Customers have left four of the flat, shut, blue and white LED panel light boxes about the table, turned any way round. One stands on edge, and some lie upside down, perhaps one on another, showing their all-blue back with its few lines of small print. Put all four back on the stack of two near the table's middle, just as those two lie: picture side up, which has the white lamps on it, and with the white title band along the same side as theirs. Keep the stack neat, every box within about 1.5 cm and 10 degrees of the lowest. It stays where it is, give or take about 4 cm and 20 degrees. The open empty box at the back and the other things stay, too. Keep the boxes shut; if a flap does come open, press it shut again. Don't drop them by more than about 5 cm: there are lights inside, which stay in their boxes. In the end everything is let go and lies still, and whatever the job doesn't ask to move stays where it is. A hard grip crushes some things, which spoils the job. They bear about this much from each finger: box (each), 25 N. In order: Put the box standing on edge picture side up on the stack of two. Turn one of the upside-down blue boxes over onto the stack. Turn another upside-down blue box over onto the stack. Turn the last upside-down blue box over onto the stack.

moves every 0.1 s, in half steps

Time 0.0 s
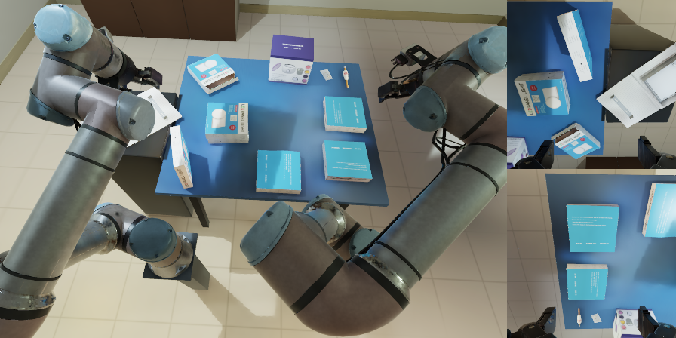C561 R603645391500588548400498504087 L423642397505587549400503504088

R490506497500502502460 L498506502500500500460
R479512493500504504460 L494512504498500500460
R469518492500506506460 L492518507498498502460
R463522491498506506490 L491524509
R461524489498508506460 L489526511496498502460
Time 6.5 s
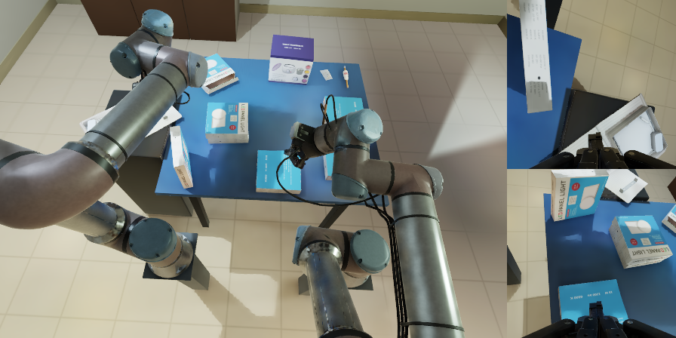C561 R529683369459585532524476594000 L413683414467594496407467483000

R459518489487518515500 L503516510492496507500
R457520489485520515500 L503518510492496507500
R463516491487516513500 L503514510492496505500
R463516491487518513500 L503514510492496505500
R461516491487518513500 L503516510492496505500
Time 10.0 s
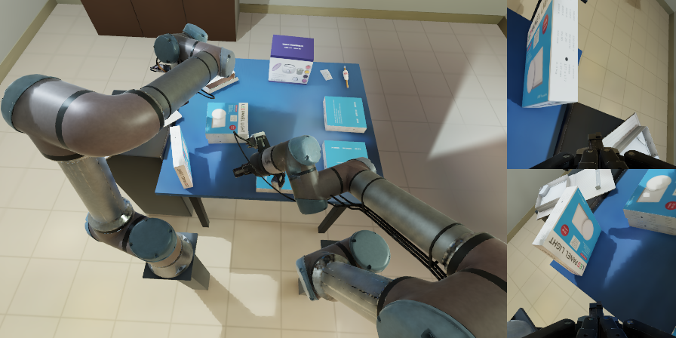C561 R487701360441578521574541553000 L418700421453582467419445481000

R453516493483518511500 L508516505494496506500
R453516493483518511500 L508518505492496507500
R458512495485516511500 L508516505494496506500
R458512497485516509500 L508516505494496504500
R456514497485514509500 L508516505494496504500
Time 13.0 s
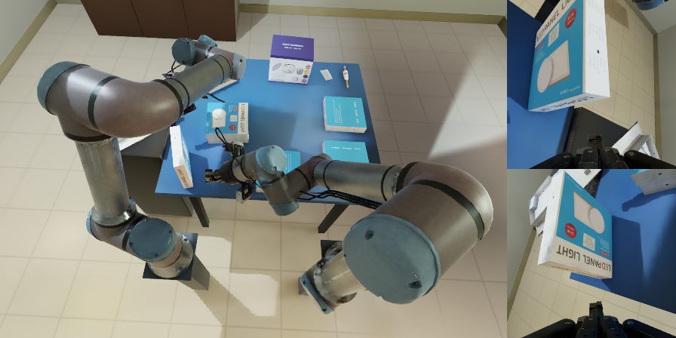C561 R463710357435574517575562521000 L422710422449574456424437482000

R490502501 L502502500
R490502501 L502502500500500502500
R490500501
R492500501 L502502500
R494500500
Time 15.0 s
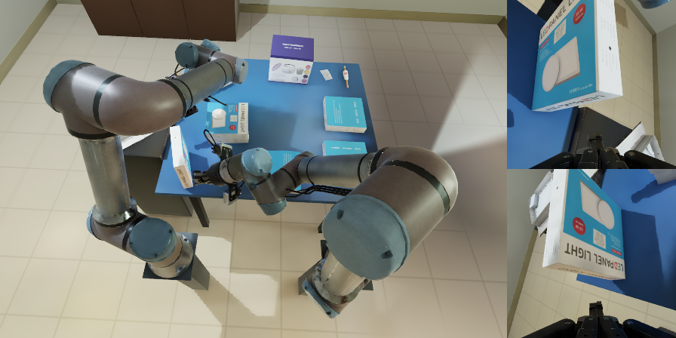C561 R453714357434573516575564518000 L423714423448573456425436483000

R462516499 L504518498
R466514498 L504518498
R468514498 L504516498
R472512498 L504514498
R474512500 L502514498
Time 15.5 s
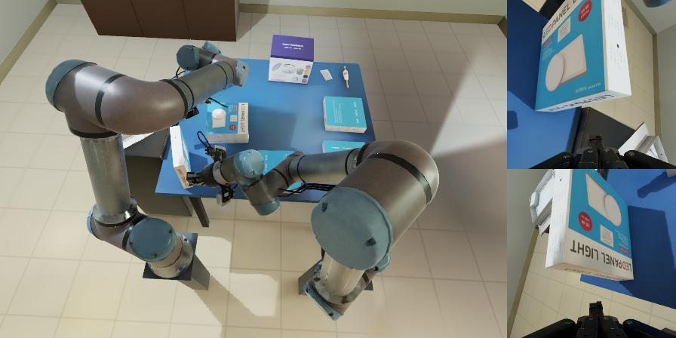C561 R448716357433573516575564517000 L424716422448573456425436483000

R478510500 L502512498
R480510499 L502512498
R482508499 L502510498
R484508499 L502510498
R486508499 L502508498
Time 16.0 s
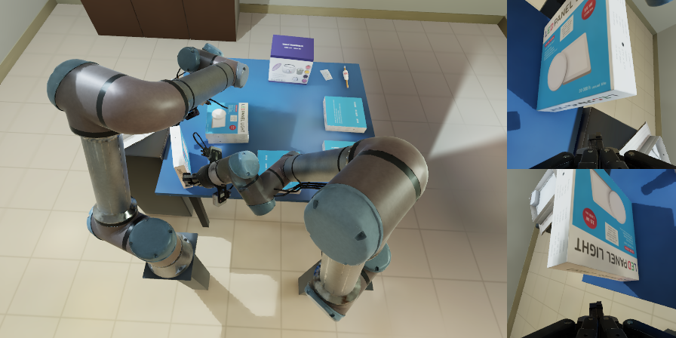C561 R445717357433573516575564517000 L424717422448573456425436483000

R486506501 L502508498
R488506501 L502508498
R490506501 L502506498
R490504501 L500506498
R492504501 L500506498
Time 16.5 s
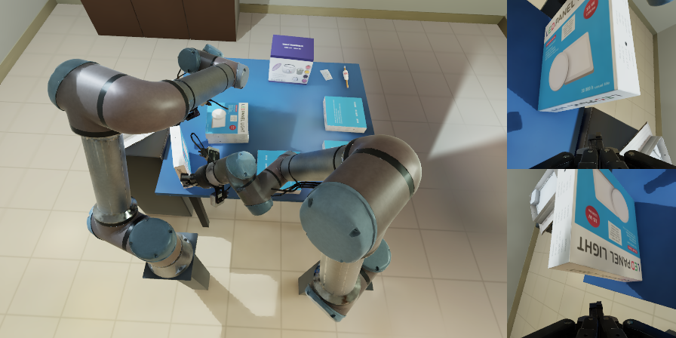C561 R443718357433573516575564517000 L424718422448573456425436483000

R492504499 L500506498
R492504499 L500506500
R494504498 L500504500
R494504500 L500504500
R494504500
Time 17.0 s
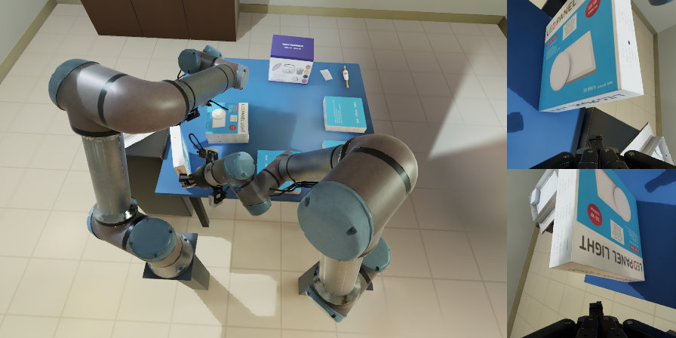C561 R442719357433573516575564517000 L424719422448573456425436483000

R494504500 L500502500
R492504501 L502502500
R492504501
R494504500 L502502500
R496504500
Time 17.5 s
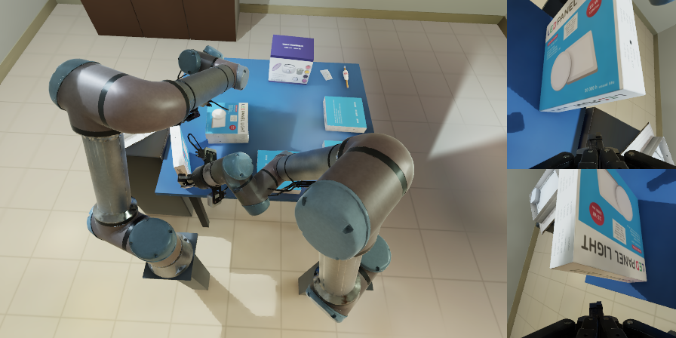C561 R440719357433573516575564517000 L425719422448573456425436483000

hold
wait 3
R500506504 L502504496
R499510508500502500500 L504508494500502502500
R499516512 L505514490
R497518518 L505516486
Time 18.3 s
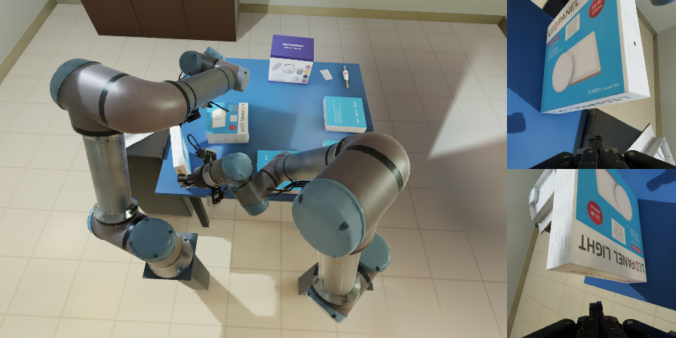C561 R440720358433573516575564517000 L425721421447573456425436483000

R497520520 L505518484
R497520520 L505518482
R497516516 L503514486
R497514514 L503512488
R497514512 L503512488
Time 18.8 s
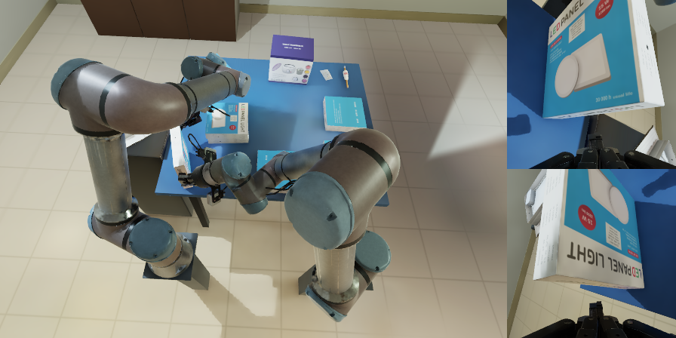C561 R440723360434573516575564517000 L426723419447572456426435483000

R497512512 L503510490
R497512512 L503510490
R499512512 L503510490
R499512510 L501510490
R499510510 L501508490
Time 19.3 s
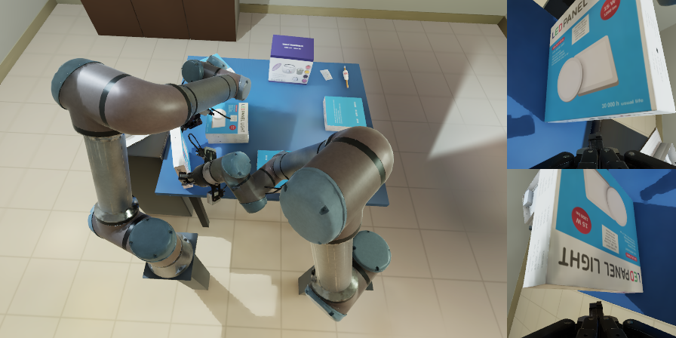C561 R439725362434573516575564517000 L426725417447572456426435483000

R499510508 L501508492
R499508508 L501506492
R499508508 L501506492
R499508508 L502506494
R499506508 L502504494
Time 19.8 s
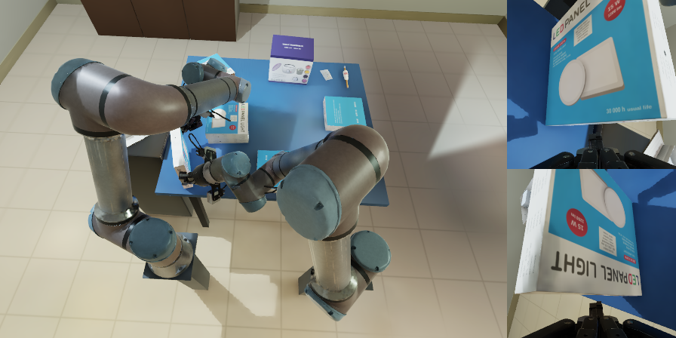C561 R439727363434573516575564517000 L426727416447572456426435483000

R498506506 L502504496
R498504506 L502502494
R498504506 L502502494
R499502508 L502500494
R499502508 L502500494
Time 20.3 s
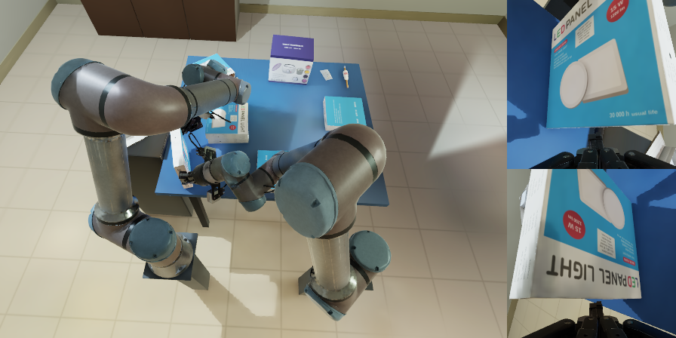C561 R439727364434573516575564517000 L427727415447572456426435483000

R499502508 L502500494
R499502508 L501500492
R498502506 L502500494
R499502508 L501498492
R499500508 L502498494
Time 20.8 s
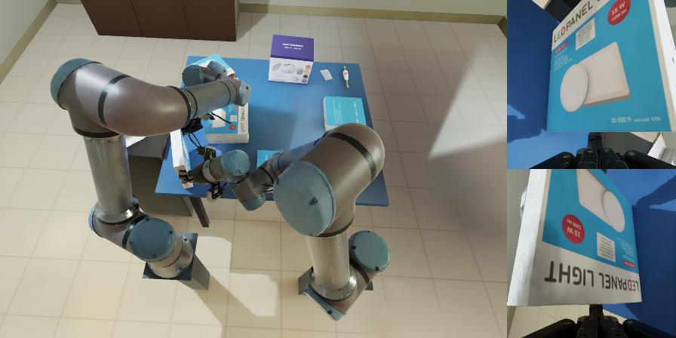C561 R438728365434573517575564517000 L427728414447572456426435483000

R498500506 L502498494
R500500504 L502498496
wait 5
R500500504 L500498498
R500492504 L502490498
R500484504 L502484498
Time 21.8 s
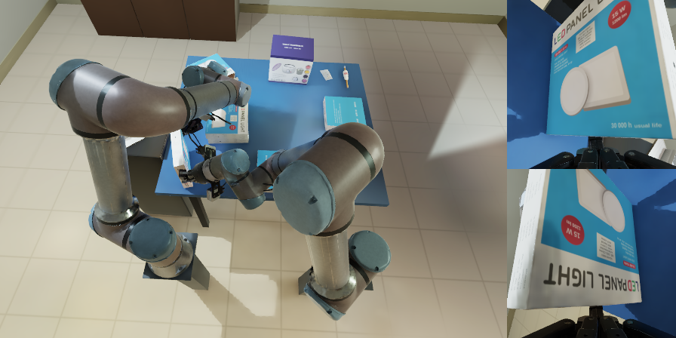C561 R438728366434573516575564517000 L427727413447573457426435483000

R502474506 L504474502
R505462510 L504464504
R516446527 L517452521
R529434544 L529440538
R542426561 L544432557
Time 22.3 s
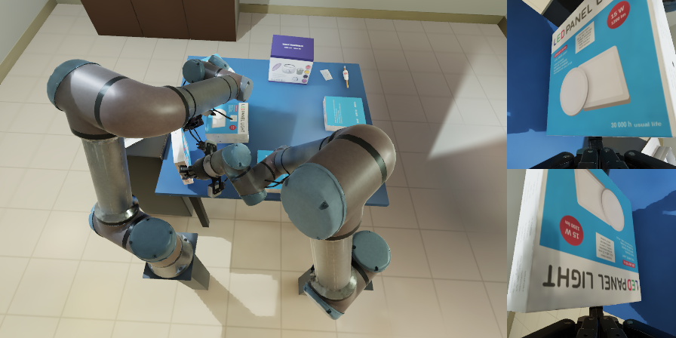C561 R440722368434573516575564516000 L429722416447573457425436483000

R553420574 L553428570
R560418582 L560426578
R562418588 L564426582
R564418590 L564426584
R567420592 L566426586
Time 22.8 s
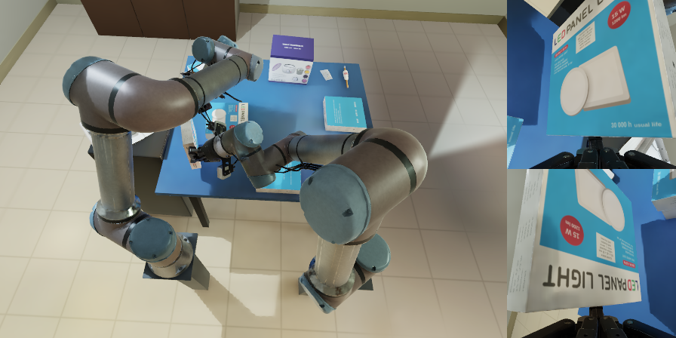C561 R449711380434573516575564516000 L438711428447573457425436483000

R553434574 L553442568
R542450557 L542458551
R529466540 L528472534
R520476529 L520482523
R516482523 L515488517
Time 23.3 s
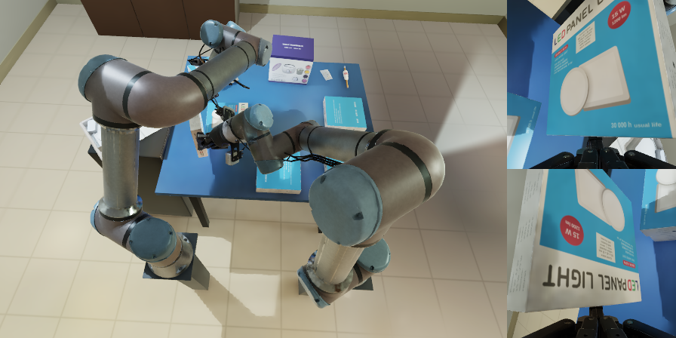C561 R455705388434573516575564516000 L443704436447573457425436483000

R511484519 L513492513
R511486515 L511494511
R509488513 L509494509
R507488514 L509496507
R507490512 L506496506
